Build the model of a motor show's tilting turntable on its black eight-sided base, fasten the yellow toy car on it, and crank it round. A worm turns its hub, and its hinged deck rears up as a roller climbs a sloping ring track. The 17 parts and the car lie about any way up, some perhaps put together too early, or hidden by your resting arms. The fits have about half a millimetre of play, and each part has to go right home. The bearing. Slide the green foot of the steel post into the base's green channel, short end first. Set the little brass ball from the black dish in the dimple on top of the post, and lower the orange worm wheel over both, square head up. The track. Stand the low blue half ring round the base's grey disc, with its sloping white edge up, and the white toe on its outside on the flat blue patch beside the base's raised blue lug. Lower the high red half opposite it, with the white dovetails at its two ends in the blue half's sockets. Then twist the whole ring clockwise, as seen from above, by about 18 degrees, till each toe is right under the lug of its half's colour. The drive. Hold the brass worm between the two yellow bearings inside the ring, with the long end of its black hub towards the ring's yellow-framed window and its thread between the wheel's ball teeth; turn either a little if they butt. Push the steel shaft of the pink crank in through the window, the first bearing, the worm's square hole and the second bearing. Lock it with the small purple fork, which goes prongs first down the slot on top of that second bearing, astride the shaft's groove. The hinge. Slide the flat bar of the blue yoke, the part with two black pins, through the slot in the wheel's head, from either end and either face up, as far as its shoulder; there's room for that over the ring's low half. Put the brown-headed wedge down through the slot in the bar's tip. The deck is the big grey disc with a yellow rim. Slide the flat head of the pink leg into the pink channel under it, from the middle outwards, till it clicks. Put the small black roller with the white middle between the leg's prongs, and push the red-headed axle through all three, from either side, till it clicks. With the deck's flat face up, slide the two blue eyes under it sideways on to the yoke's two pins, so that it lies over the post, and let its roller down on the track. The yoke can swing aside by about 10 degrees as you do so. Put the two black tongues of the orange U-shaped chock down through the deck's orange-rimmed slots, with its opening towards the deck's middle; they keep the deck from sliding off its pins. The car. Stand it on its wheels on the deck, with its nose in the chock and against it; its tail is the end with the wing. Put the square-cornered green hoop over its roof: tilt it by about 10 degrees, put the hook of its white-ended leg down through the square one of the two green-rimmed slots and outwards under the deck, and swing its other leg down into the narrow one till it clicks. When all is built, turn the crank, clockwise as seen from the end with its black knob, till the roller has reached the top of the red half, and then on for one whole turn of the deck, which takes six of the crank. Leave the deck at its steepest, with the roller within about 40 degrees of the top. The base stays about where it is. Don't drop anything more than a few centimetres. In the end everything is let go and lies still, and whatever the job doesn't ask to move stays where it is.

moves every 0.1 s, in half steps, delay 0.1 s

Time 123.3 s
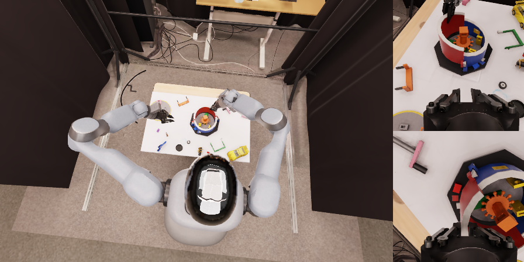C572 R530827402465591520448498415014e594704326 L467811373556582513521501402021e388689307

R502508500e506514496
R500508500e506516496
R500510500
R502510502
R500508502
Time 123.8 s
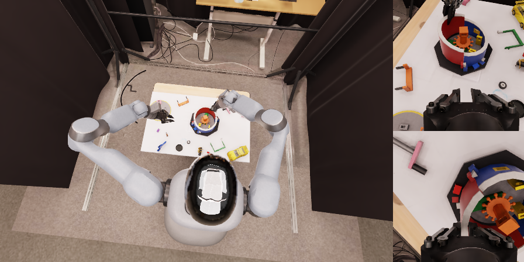C572 R530829401465591520448498415014e594707325 L467811373556582513521501402021e388689307

R500504500
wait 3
R500502504
R500502508
R500504508
R500506506
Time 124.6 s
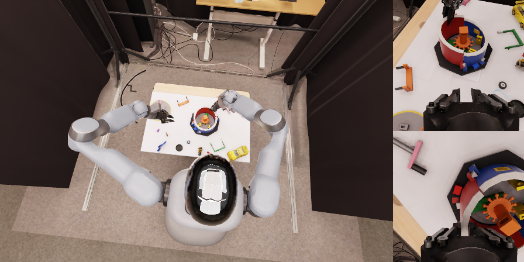C572 R530830402465591520448498415014e593708325 L467811373556582513521501402021e388689307

R500508502
R500510502
R500510502
R500510500
R500508498e506516496
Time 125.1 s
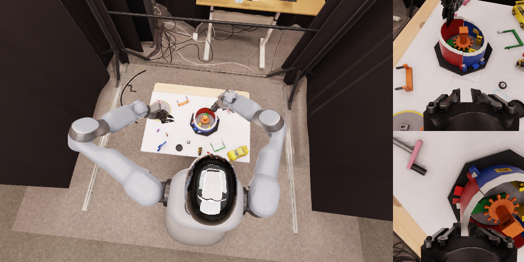C572 R530832402465591520448498415014e593709325 L467811373556582513521501402021e388689307

R500508500e504516496
R500506500
R502504500
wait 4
R500500500
hold
hold
hold
R502502498500504500490
R506504496500508500490
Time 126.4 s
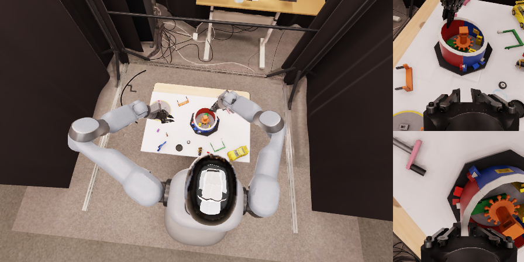C572 R530833402465591520448499415014e594711325 L467811373556582513521501402021e388689307

R508504494500514500490
R510504491500516500490
R511504489500516500490
R511504489498516500490
R511504489498516500490
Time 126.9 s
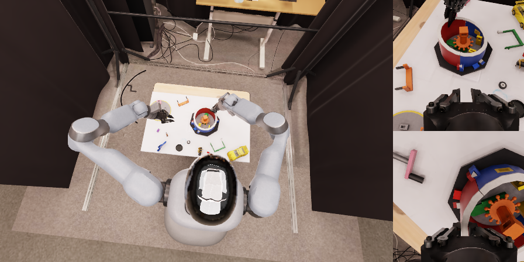C572 R532833401467591525438499422014e598711323 L467811373556582513521501402021e388689307

R511504489498516500490
R511504489500516500490
R509504489500516500490
R509504487500516500490e508492498
R509504487498516498490e506488500
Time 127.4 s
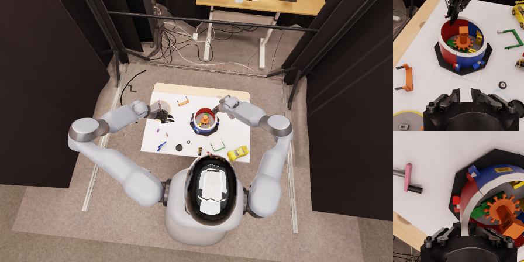C572 R534833400471591529427498432014e602713320 L467811373556582513521501402021e388689307

R511504487498516498490
R511504485498516498490
R511504485500516500490
R509504485500516500490e506492498
R505504490500510500490e500488502
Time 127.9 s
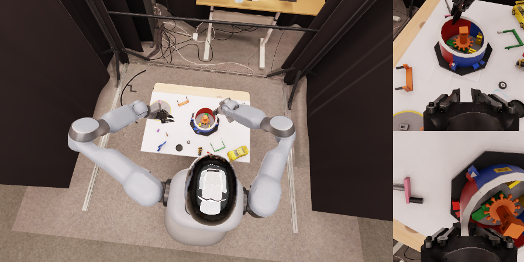C572 R536833398476591533417499444014e604712319 L467811373556582513521501402021e388689307

R502504494
R502504496
R502504496
R502504496
R502504496
R502504496
R502502496
R502502496498500500514
R502502496498500500509
R502502496498500500507
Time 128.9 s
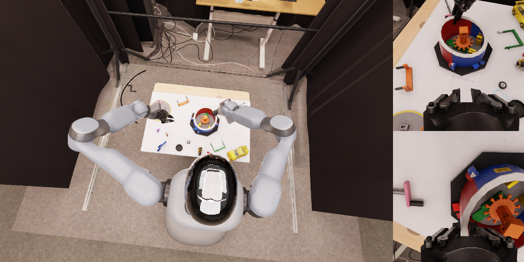C572 R537833397477591534416499446018e604711320 L467811373556582513521501402021e388689307

hold
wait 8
R498476502 L519508479490488505506
R498450504 L536518458483476511506
R499444510502512502500 L555518443481474511500
R500458508500522506500 L559518441481474511500
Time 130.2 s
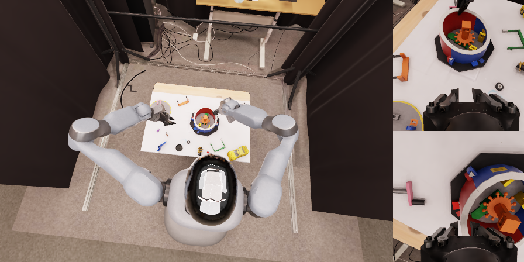C572 R537828397477591534415498448022e606708319 L469814369549586513534495406025e389689308

R502482498494528508500e506490498 L555522439479474513500
R506492502494534508500e502496500 L554522437477476513500
R508496504494536506500 L555520441479476511500
R504498502494536508500 L551522441481474511500
R506500500492536508500 L551522439479474513500
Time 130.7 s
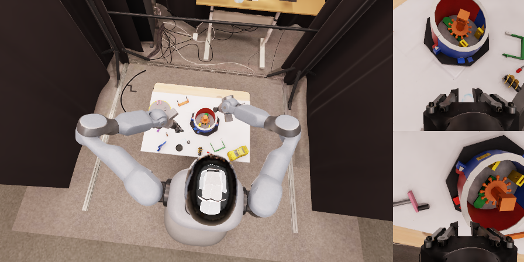C572 R539823398481592536404490475022e608707318 L481819356536593508559484421026e394691315

R508500500492538508500 L551522439479474513500e555500555
R508498504494538508500 L551520445481474513500e565494558
R510500503494536508500 L543522445481474515500
R510500501492536508500 L547520447481474513500
R510500503492538508500 L549522443479474513500
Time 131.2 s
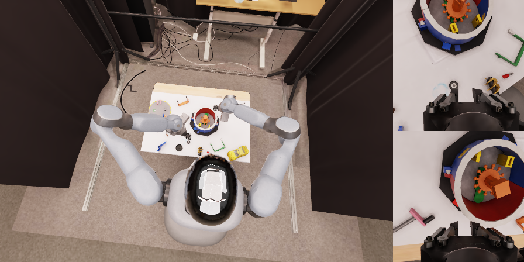C572 R541823398486593535402482509022e609711317 L493824342523597498580480443026e407693326

R510500503494538508500 L547522447479472513500e571514544
R510500501496538508500 L547524451481472513500e568518538
R508502502496538508500e505530488 L541524452481474515500
R508502500496536508500e503532488 L543524447481472513500
R502504498498522506500 L528514472488484507500
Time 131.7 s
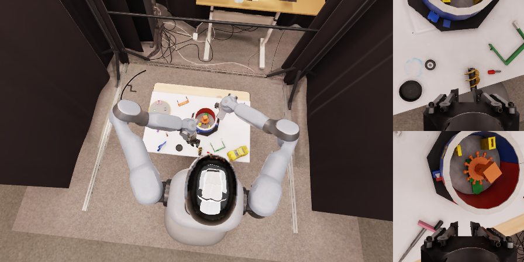C572 R543822399491593535413475542022e609716315 L504830328514598484594482470026e422699335

R506502500498520504500 L519524479494492504500e504554496
R504502500498524506500 L515534483496492504500e498568492
R504502500500522506500 L516538471492492502500
R504504498500512502500 L509522489496496502500
R504504496498520504500 L508506498e491532490
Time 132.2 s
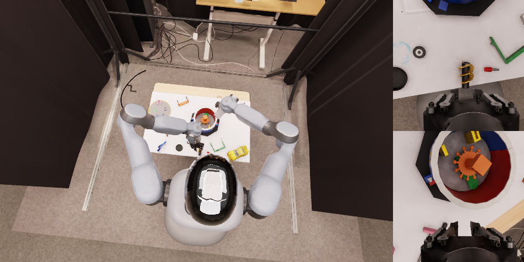C572 R544823400493593536424472558022e609720314 L509836323511597479597484479026e425710335

R506502500498532508500 Le481534485
R506502500498538508500 L502502494
R506504498498538508500
R504504498498538508500
R506504498498538508500 Le485526487
